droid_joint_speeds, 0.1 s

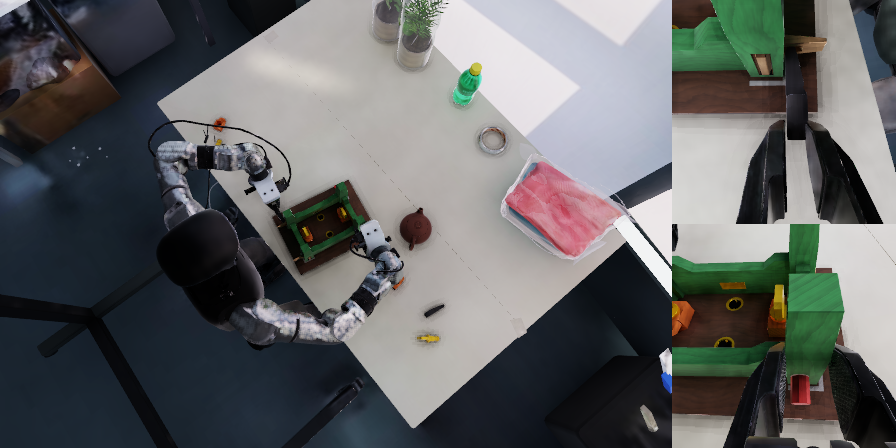R joints -48 -41 38 36 30 2 67, 344 -73 66, 16 85 -50, 98 -18 1, 26. L joints -26 74 -37 -19 -21 14 -66, 195 124 45, -10 -59 -80, -99 17 0, 12. Camera 107 -282 1257, 15 21 -97, 79 -61 -1

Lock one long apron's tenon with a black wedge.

[0.00, 0.00, 0.00, 0.00, 0.00, 0.00, 0.00, 1.00, 0.01, -0.04, -0.02, -0.03, 0.02, 0.03, 0.03, 1.00]
